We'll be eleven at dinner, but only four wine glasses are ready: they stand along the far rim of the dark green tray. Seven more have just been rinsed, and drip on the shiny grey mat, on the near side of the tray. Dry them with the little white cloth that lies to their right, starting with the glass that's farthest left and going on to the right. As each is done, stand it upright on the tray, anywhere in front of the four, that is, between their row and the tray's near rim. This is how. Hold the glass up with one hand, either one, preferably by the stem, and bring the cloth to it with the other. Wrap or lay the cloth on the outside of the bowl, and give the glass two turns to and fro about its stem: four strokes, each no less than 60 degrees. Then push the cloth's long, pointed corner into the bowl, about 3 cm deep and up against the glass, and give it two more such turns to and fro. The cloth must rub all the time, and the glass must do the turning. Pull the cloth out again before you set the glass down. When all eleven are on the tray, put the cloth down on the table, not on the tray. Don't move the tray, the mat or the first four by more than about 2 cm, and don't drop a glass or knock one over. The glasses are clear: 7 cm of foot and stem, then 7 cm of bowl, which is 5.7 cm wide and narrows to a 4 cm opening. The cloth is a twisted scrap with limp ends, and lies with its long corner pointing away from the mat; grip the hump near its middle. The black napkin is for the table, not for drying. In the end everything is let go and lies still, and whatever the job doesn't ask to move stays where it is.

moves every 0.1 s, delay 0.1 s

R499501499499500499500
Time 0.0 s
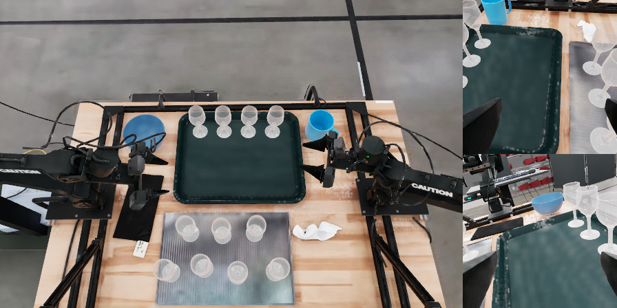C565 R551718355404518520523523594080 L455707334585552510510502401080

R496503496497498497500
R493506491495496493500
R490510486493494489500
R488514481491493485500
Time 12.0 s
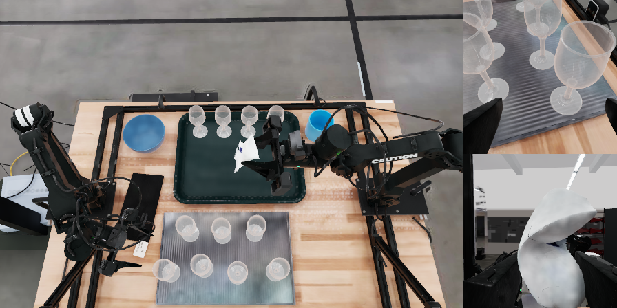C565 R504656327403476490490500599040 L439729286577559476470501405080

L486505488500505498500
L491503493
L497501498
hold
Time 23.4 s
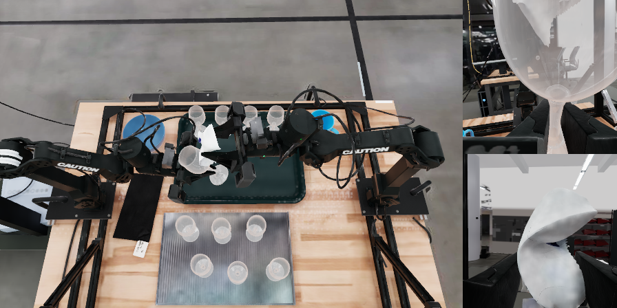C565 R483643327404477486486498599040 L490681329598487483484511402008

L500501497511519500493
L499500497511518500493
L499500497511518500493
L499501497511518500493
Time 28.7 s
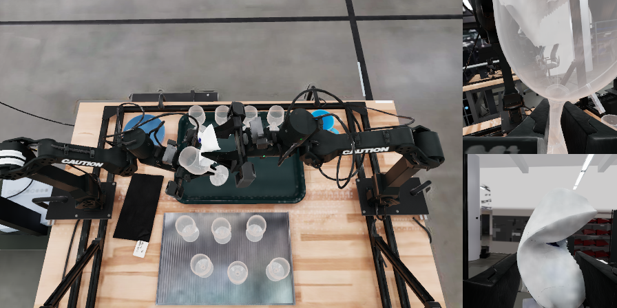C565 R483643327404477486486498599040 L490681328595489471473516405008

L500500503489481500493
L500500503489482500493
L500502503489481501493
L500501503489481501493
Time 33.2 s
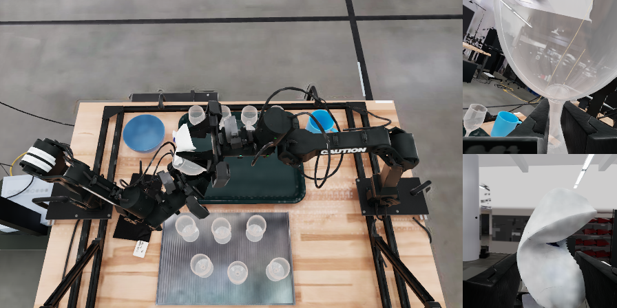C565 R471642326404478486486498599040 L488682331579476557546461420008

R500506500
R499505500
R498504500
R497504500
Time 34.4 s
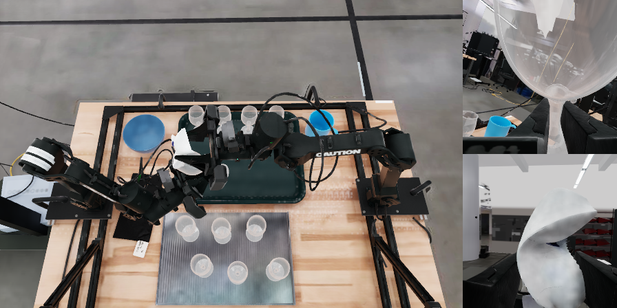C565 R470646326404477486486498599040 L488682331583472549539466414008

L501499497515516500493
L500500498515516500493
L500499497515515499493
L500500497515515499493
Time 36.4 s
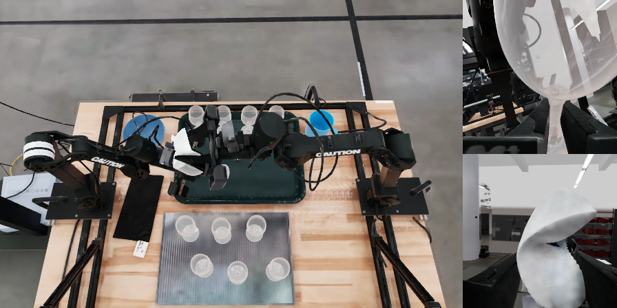C565 R470646326404477486486498599040 L489681328587469462470529409008

L500499503485485500493
L500499503485484500493
L500499503485484500493
L499500502485485500493
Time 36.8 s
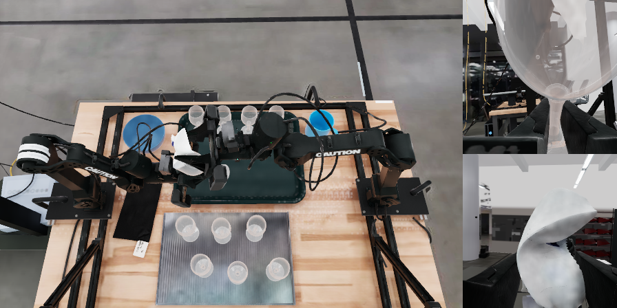C565 R470646326404477486486498599040 L489681329593463492494508400008

L500501503485485501493
L499502503485484501493
L499500503485484500493
L499500503485484500493
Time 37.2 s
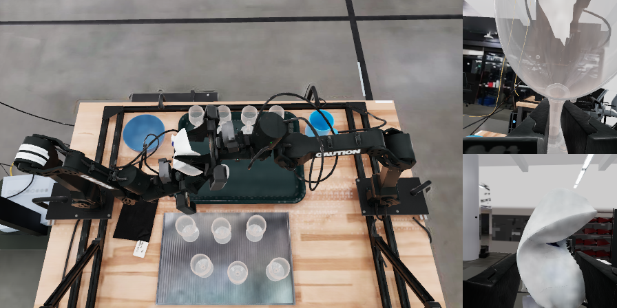C565 R470646326404477486486498599040 L489681330592465519516488402008

L500500502485485500493
L500501502485485500493
L499501502485485500493
L499501502485484500493
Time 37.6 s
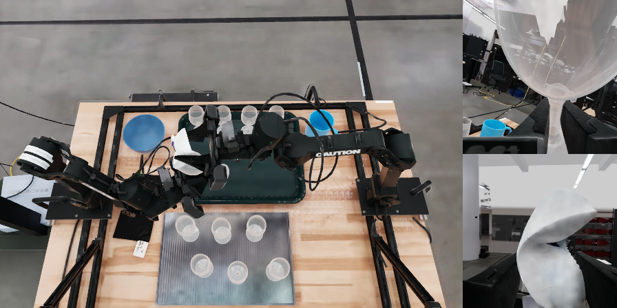C565 R470646326404477486486498599040 L488681331586470542534472410008

L499501501491491500493
L500501501497497500493
hold
hold
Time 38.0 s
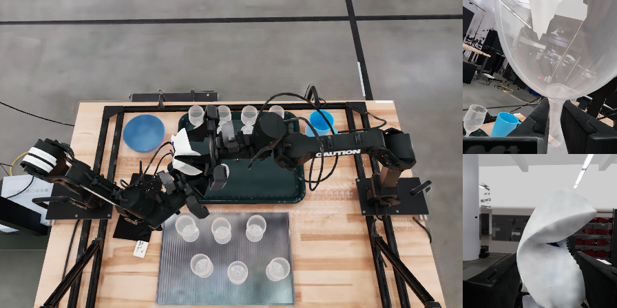C565 R470646326404477486486498599040 L488682331579476557546461420008

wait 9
L500500499506506500493
L500499498511512500493
L500499498515515500493
L501499498515516500493
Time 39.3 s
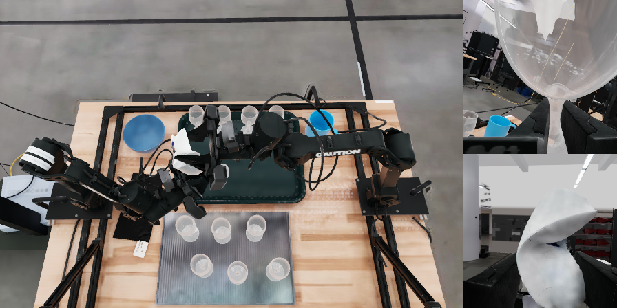C565 R470646326404477486486498599040 L488682331584471546537468413008

L500499498515516500493
L500499497515515500493
L500500497515515500493
L500500497515516499493
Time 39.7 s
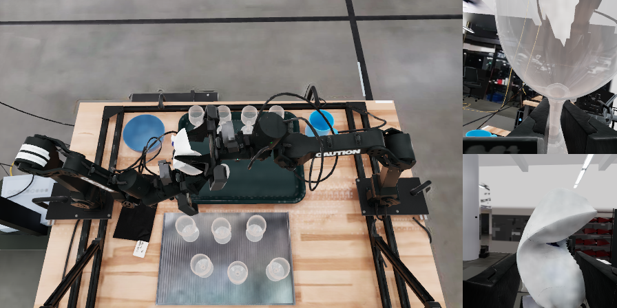C565 R469646326404477486486498599040 L489681330591465520517487402008

L500500497515516500493
L500500497515515500493
L500500497515515500493
L499500497515516500493
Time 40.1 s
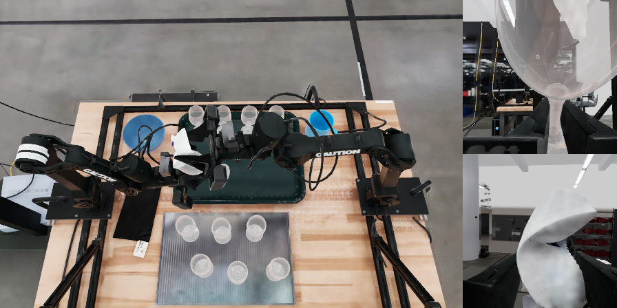C565 R469646326404477486486498599040 L489681329593464493495507400008

L499500496515516500493
L500501497515516500493
L500501498515515500493
L500500498515515500493
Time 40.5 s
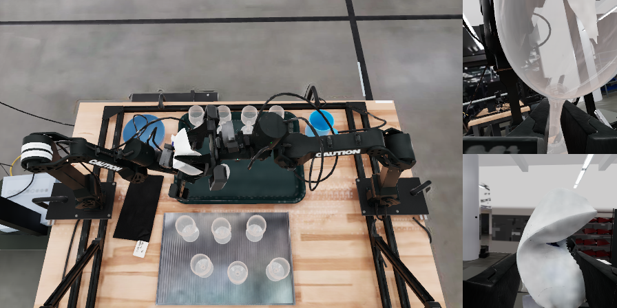C565 R469646326404477486486498599040 L489681328588468466473526407008

L499501498515515500493
L499501498515516500493
L499501499503503500493
L500500500491491500493
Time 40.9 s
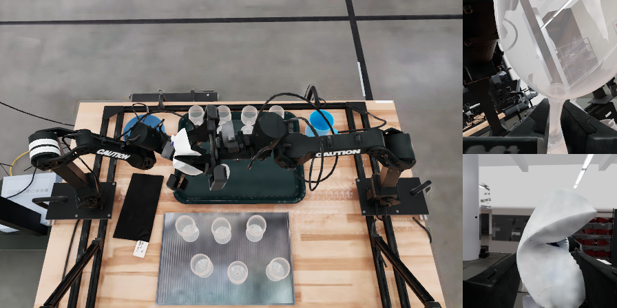C565 R469646326404477486486498599040 L489681327579476444456541420008

L501500502485484500493
L500499503485485500493
L500500502485485500493
L500500502485485500493
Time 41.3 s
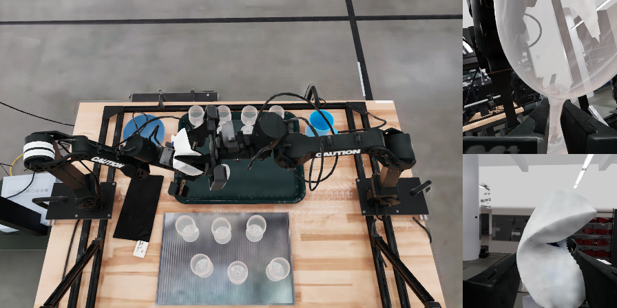C565 R469646326404477486486498599040 L489681328588468465473527407008

L500500503485484500493
L499500503485485500493
L499500502485485500493
L499500502485485500493
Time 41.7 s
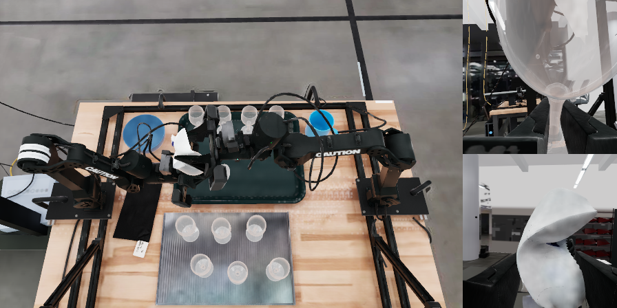C565 R469646326404477486486498599040 L489681329592464489492510401008

L499500503485484500493
L499501503485484501493
L500501504485484501493
L500501503485485500493
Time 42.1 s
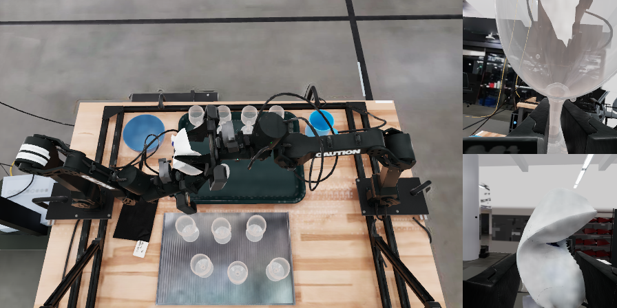C565 R469646326404477486486498599040 L489681330592464517514490401008

L499500502485485500493
L498501502485485501493
L499501502485485501493
L499501502485485500493
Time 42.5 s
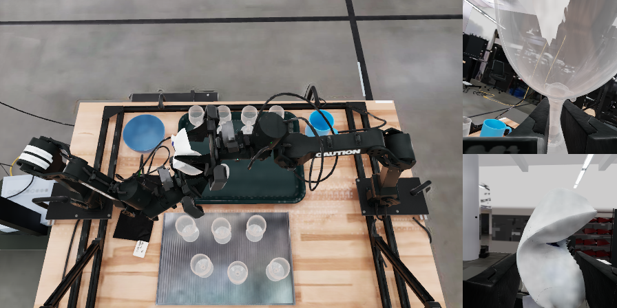C565 R469646326404477486486498599040 L488681331584471545536469412008

L499501501491490500493
L500501500497496500493
hold
hold
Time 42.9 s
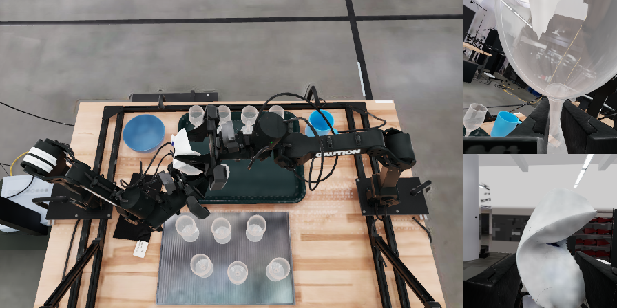C565 R469646326404477486486498599040 L488682331578476557546460421008

hold
hold
R502478500
R506456499
R519447499
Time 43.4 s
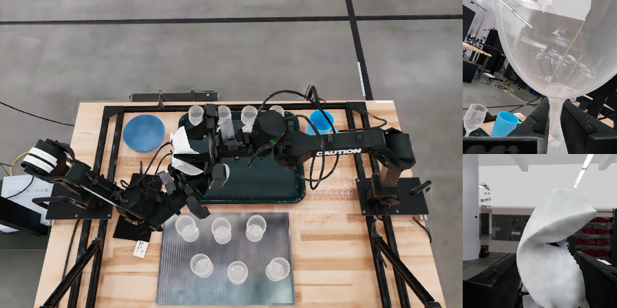C565 R469644326404478486486498599040 L488682331578476557546460421008

R529450499
R519473500
R507490500
R499502501
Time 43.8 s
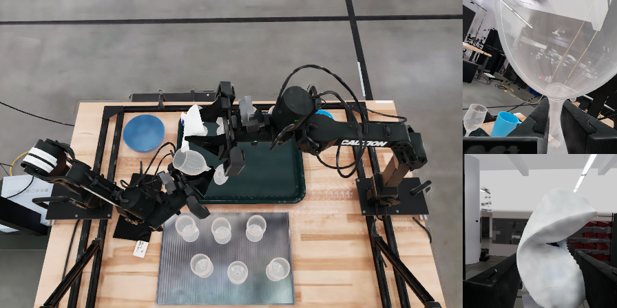C565 R478625326404477486486498599040 L488682331578476557546460421008

hold
hold
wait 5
L504501500501500501493
L515504501502500504493
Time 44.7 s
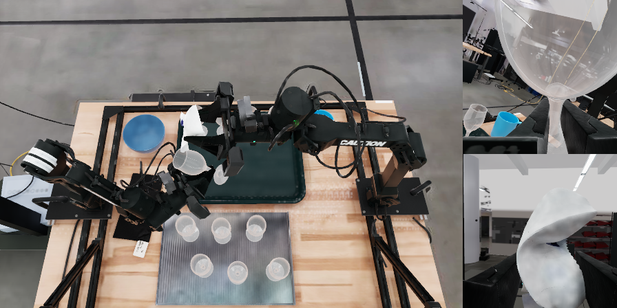C565 R477625326404477486486498599040 L488682331578476557546460421008

L530510504504500507493
L544518508505499511493
L555527513505499514493
L562536520504498516493
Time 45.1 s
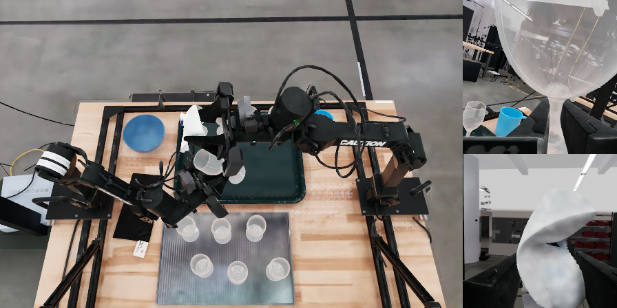C565 R477625326404477486486498599040 L502688334580483557551471419008

L564545528503498518493
L562554536502498520493
L556561542500498521493
L548565546497498520493
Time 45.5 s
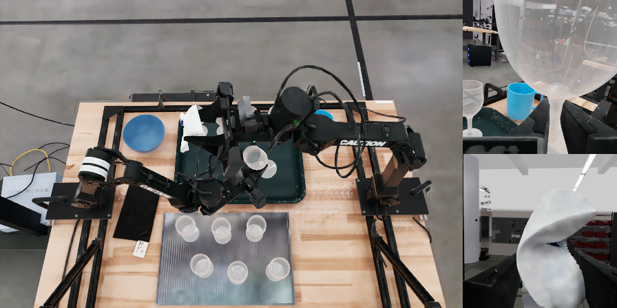C565 R477626326404477486486498599040 L526708346581502559559488420008

L538564548496498518493
L528561545495498517493
L518553539495498514493
L511539531496498510493
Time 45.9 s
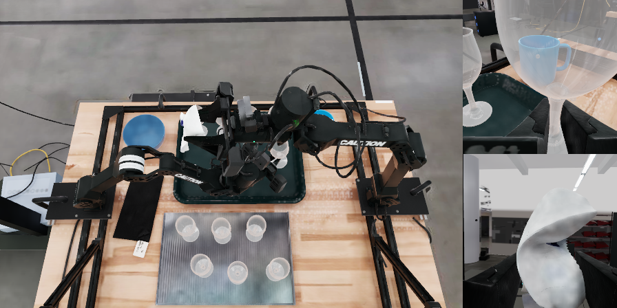C565 R477626326404477486486498599040 L539734365575526560563499422008

L505525518497499506493
L502509507
hold
hold
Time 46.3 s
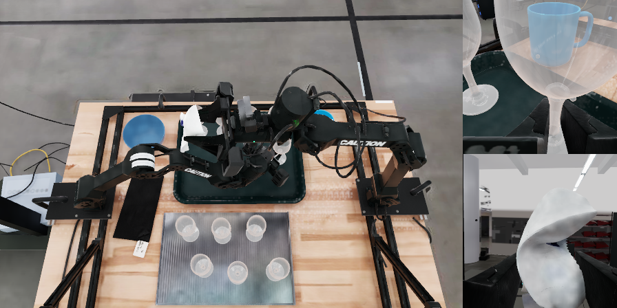C565 R477626326404477486486498599040 L540743371572534560564501423008

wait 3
L500505502
L501511501
L501516502
L501515502
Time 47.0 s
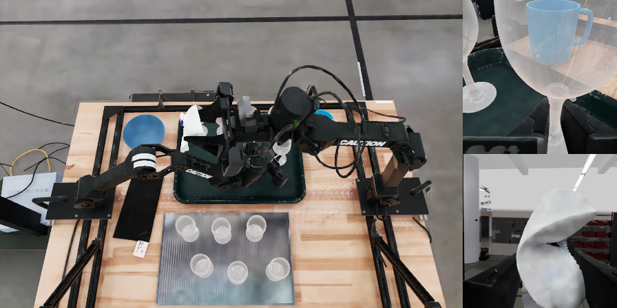C565 R477626326404477486486498599040 L541745371572534560564501423008

L500511502
L499507501
L500505500
L500504500
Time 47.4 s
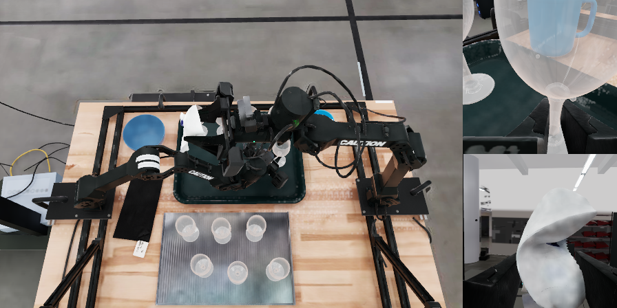C565 R477626326404477486486498599040 L541749372572534560564501423008

L499504500500499501533
L499502501500499501533
L500502500500500501526
L499502501500500501507
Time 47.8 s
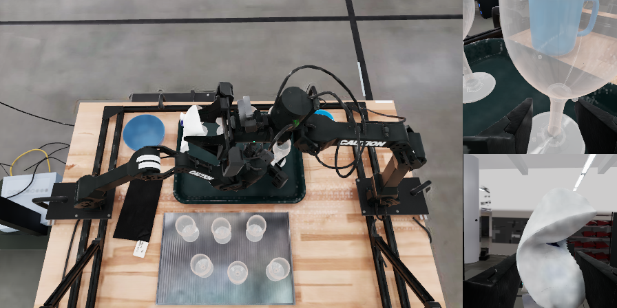C565 R477626326404477486486498599040 L541750372572534561564501424036

L500502500
hold
hold
L493495495
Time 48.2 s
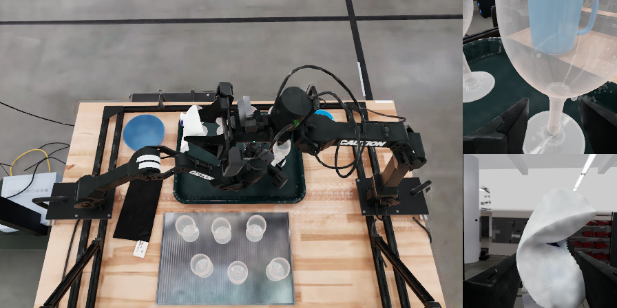C565 R477626326404477486486498599040 L541750372572535561564501423039

L487490490
L476484480
L469477474
L471478475500508500500
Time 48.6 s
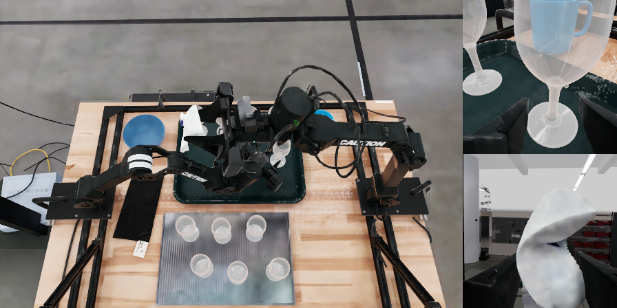C565 R477626326404477486486498599040 L536746368571535561564502423039

L478482480500516500500
L481485484501520500500
L482485483501521501500
L481486483501521501500
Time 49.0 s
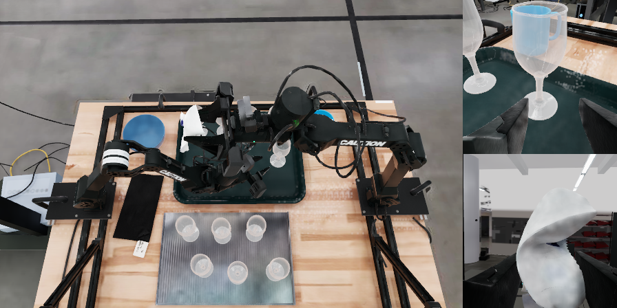C565 R477626326404477486486498599040 L526737358583535545547501412039

L481484483501520500500
L481485483500520500500
L481485482500520500500
L488491489500512500500
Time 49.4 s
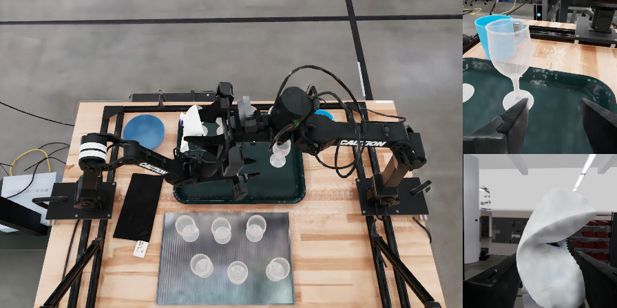C565 R477626326404477486486498599040 L519731352591535523524501403039

L496497496501504500500
hold
hold
hold
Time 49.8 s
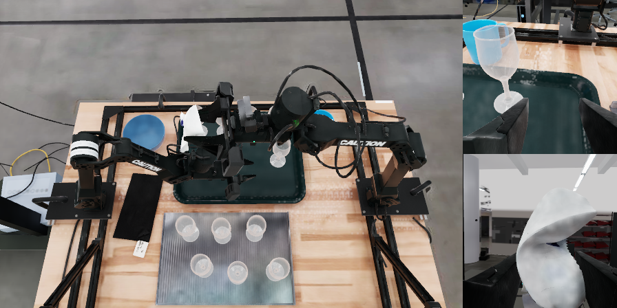C565 R477626326404477486486498599040 L517729349593534513513501401039

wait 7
L499498497499500501500
L496495486498500502500
L491490471497499503500
L483486458495498504500
L473483451495498505500
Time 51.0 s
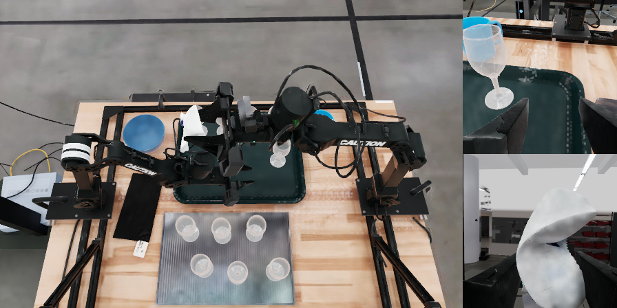C565 R477626326404477486486498599040 L514726341592538513514499401039

L464481446495498506500
L454480447496497506500
L446481452497497505500
L440482460498497504500
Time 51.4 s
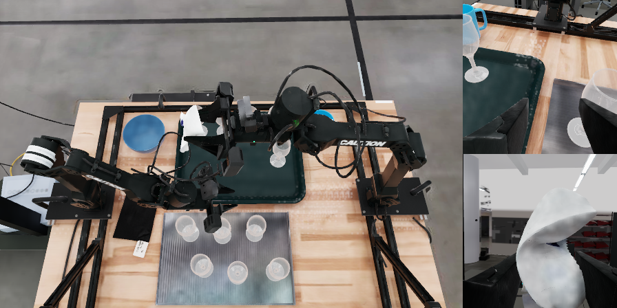C565 R477626326404477486486498599040 L499718320588545513517495402039

L439482469499497502500
L440483479
L444486488501498499500
L451488495
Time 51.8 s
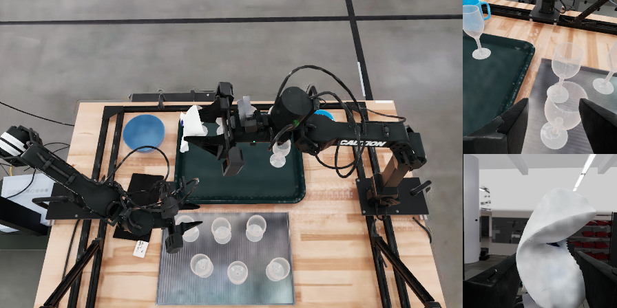C565 R477626326404477486486498599040 L476710308587547516521495402039

L461491499501499498500
L472493502501499497500
L484496502
L493498501
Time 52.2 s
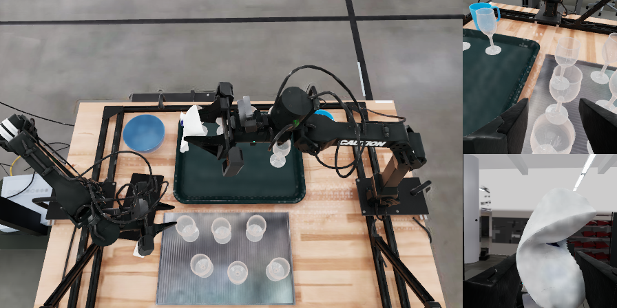C565 R477626326404477486486498599040 L461706307588544518522496403039

hold
hold
hold
hold
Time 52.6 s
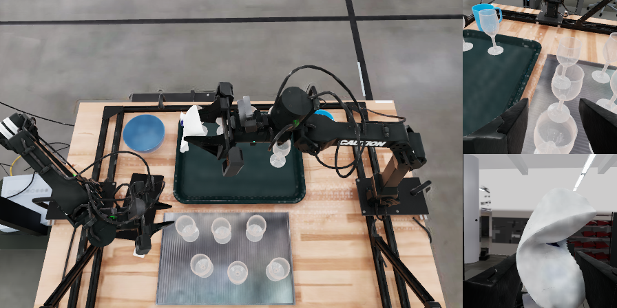C565 R477626326404477486486498599040 L460706307588544518522496403039

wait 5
L499511495
L493536484501501501500
L482563475503502500500
L469576478504503498500
L461571490504504495500
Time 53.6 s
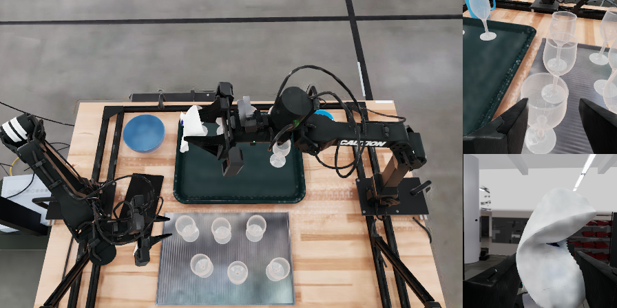C565 R477626326404477486486498599040 L457719302588544518521498402039

L463553503504505493500
L475530508503504494500
L490511505501502497500
L498502501
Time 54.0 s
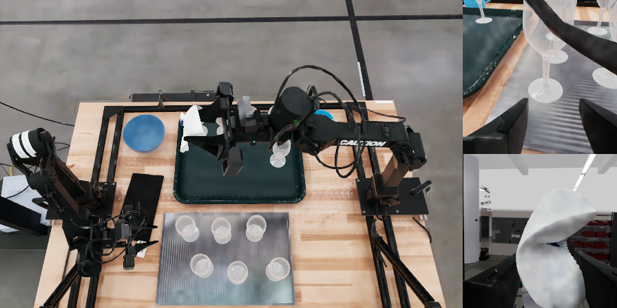C565 R477626326404477486486498599040 L443740301592535515515501401039

hold
hold
hold
hold
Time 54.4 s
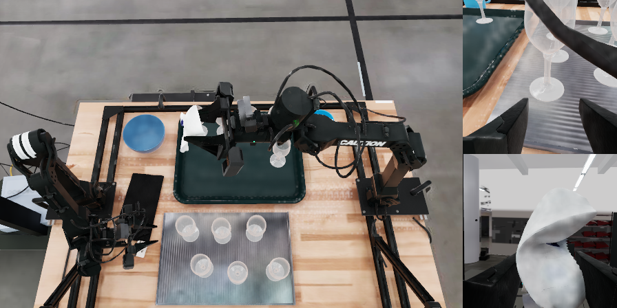C565 R477626326404477486486498599040 L443741301592535515515502401039

R501501499
R504505500
R508510500
R511515499
R515519499
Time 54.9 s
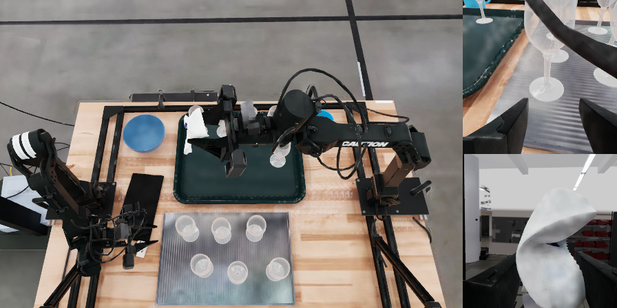C565 R479628326404477486486498599040 L443741301592535515515502401039

R519523499
R522527499
R525530499
R526531499
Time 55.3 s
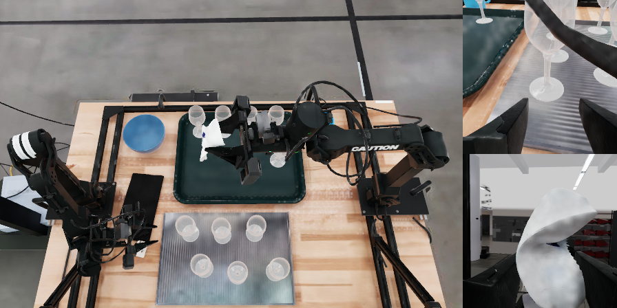C565 R487638326404477486486498599040 L443741301592535515515502401039

R526532500
R526531499
R525528499
R522523499
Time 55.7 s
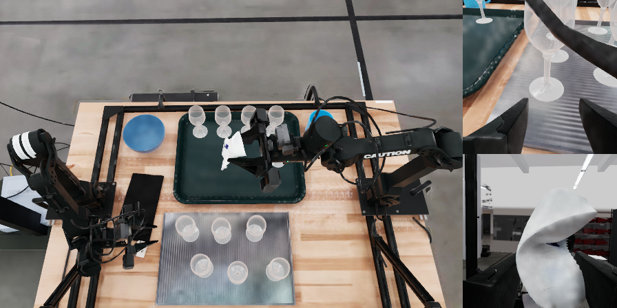C565 R498650326404477486486498599040 L443741301593535515515502401039

R516517499
R510511500
R504505500
hold
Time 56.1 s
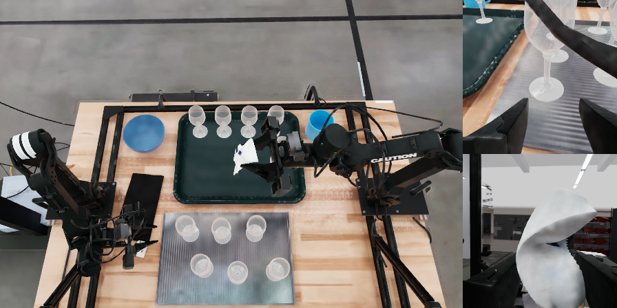C565 R504657326404477486486498599040 L443741301593535515515502401039

hold
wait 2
L506502501
L512504502
L514505503
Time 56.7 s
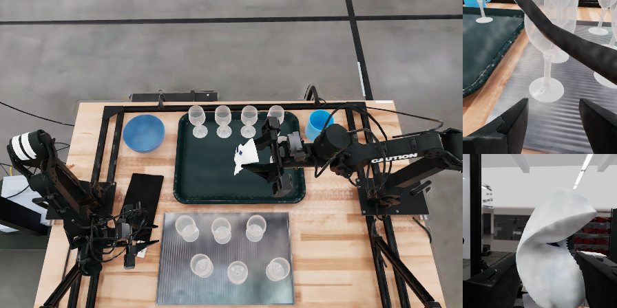C565 R504656326404477486486498599040 L445741301593535515515501401039

L513505503
L513505503
L514505502
L514505503
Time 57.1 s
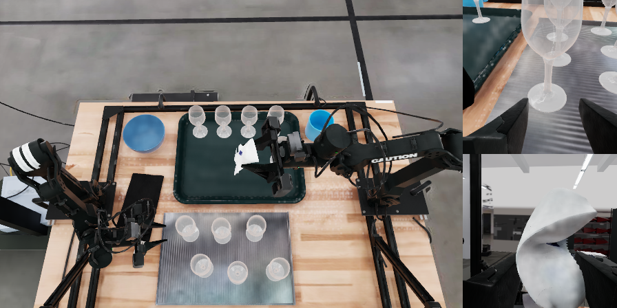C565 R504656326404477486486498599040 L450743302593535514515501401039

L514505503
L513505502
L513505502
L514504502
